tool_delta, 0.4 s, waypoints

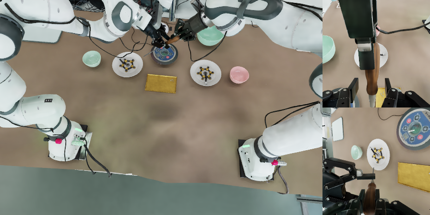R 75 689 677, -71 71 5, 70 71 -5, 22. L 41 721 676, 70 71 -5, -10 3 -99, 49. Camera 1044, 1 92 40, 100 -1 0

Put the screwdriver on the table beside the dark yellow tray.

R501499500499500502478 L501501498501499501499
